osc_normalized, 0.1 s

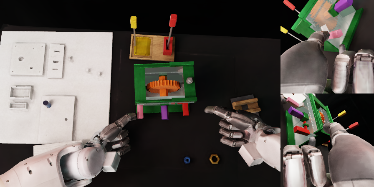R 394 -136 157, 30 95 -10, -10 14 99, 32, tips -44 -77 198, -40 -113 197, -20 -78 101, 0 -78 92, 18 -85 81. L 390 70 68, 50 -87 0, 0 0 -100, 34, tips -50 76 196, -47 120 196, -20 76 99, 0 77 93, 18 84 83. Camera 248 51 965, 24 0 -97, 0 -100 0

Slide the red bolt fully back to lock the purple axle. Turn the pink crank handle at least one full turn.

[-0.013, 0.035, -0.063, 0.071, 0.048, -0.095, 0.20, 0.000, 0.000, 0.000, 0.000, 0.000, 0.000, 0.000, 0.000, 0.000, 0.000, 0.000, 0.000, 0.000, 0.000, 0.000, 0.000, 0.000, 0.000, 0.000, 0.000, 0.000, 0.22, 0.000, 0.000, 0.000, 0.000, 0.000, 0.000, 0.000, 0.000, 0.000, 0.000, 0.000, 0.000, 0.000, 0.000, 0.000]
